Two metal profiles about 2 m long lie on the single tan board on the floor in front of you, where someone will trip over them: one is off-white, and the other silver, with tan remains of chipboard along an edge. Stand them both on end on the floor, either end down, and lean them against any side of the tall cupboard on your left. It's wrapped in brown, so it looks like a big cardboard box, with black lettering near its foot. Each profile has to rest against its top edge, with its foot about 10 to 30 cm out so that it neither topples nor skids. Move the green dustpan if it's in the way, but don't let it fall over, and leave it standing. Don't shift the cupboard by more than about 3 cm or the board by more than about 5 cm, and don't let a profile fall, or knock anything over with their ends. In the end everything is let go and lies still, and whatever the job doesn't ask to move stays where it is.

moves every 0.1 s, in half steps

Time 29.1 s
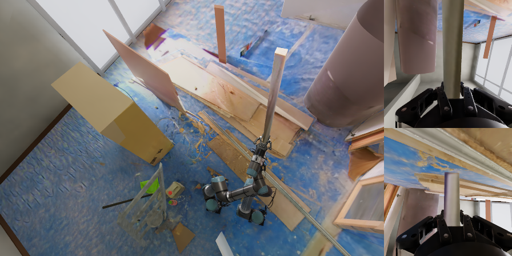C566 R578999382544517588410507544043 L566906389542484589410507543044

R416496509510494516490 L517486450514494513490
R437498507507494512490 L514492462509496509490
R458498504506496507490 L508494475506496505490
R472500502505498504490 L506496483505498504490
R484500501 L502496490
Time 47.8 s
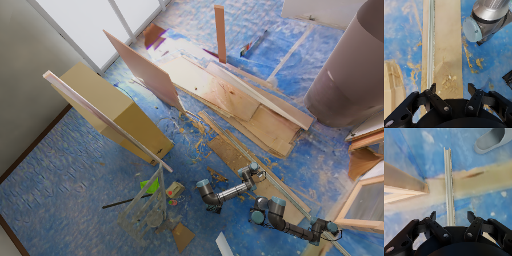C566 R702999217510599494421504439088 L555999342505600493424500435088

R630534347489494499500 L708624444487502490500
R630536347490494498500 L708624444487500490500
R628540348490496498500 L706626441487500490500
R627544350490496498500 L705628438489500490500
R621550358492496498500 L696630438489500490500
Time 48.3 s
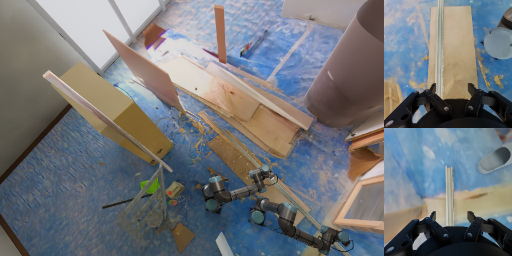C566 R722999194511599489422502437088 L586999334511598487424500435088

R616554365492496498500 L687632438491500491500
R595556388494496499500 L656624446492500494500
R577558408494498499500 L628618455494500495500
R552548436 L586592468495500496500
R532538460 L554568479
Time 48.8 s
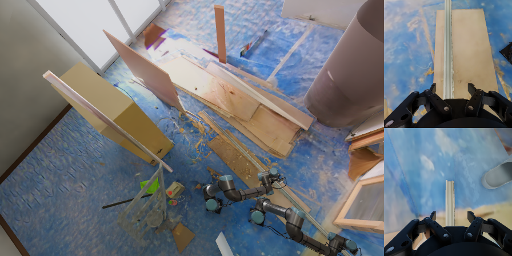C566 R735999178512598486423500436088 L608999327515597483424500435088

R517524477 L530544488
R510514487 L517526493
R505508494 L509514495
R504504495 L505508498
R501504498 L503504499
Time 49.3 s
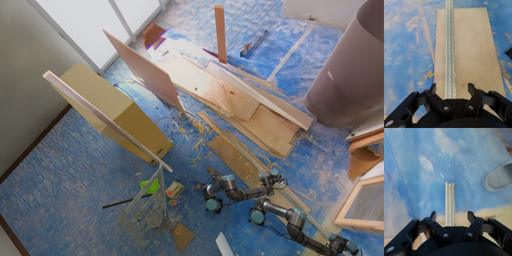C566 R737999176512598485423500436088 L610999326515597483424500435088

R501502498 L503504499
hold
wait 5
R500504500 L501504498
R500510500 L504508497
R503532499 L509530495
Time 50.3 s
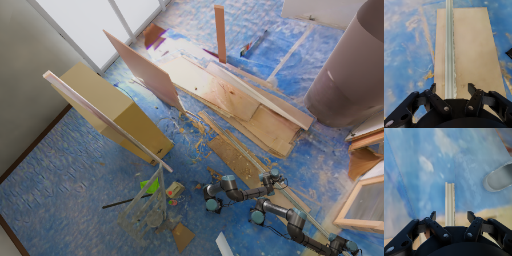C566 R737999176512598485423500436088 L611999325515597482424500435088

R504554497 L512550494
R504578497 L512572494
R504594497 L509588495499502502500
R501596498 L506592496
R501596498 L504590497
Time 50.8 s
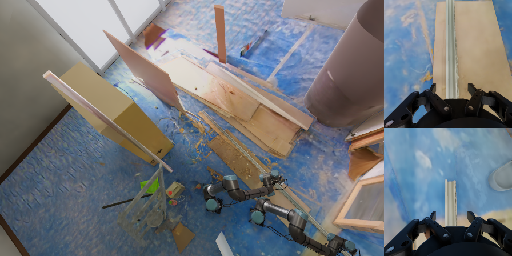C566 R738999175512598485423500436088 L613999325515597482424500435088

R500582500 L501578498
R500568500 L498564499
R500548500502500501460 L498546499500500500460
R497534501502500501460 L498532499500500500460
R497520501502500501460 L498520499500500500460
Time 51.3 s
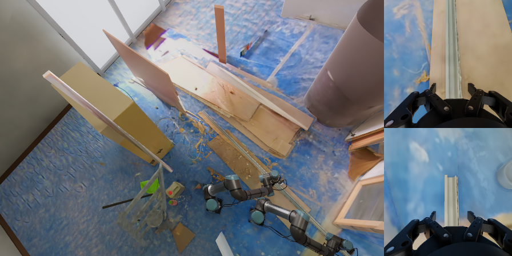C566 R738999175512598485423500436081 L613999325515597482423500436081

R499512502 L498512499
R499508502500500500460 L498508499500500500460
R499506502500500500460 L498506499500500500460
R500504500500500500460 L497504501500500500460
R500504500500500500460 L497502501500500500460
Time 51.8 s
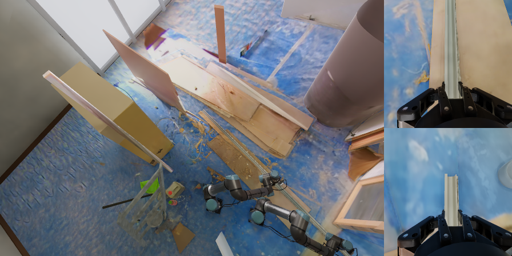C566 R738999175512598486423500436039 L613999325515597482423500436039

R500498500500500500461 L494494499499500502462
R500494500500500500461 L494490499500500500461
R499486502500500500461 L494482499500500500461
R500476500 L495472502
R498472499 L496468503
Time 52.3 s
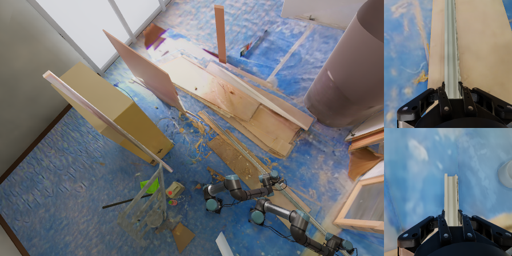C566 R737999176512598486423500436039 L612999324515597482423499436039

R501466498 L501464503
R503470499 L503468504
R503478499 L504474502
R503482499 L505480503
R503486499 L505484503
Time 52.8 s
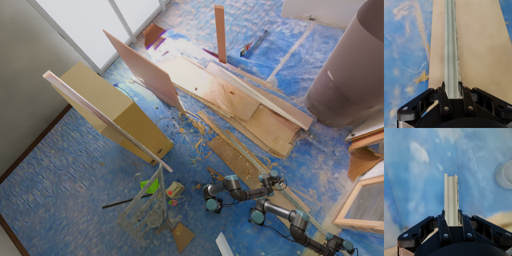C566 R737999176512598486423500436039 L612999324514597482423499436039

R503488499 L505486503
R503490499 L505486503
R503490499 L504486502
R503494499 L503488504
R501496498 L501492503
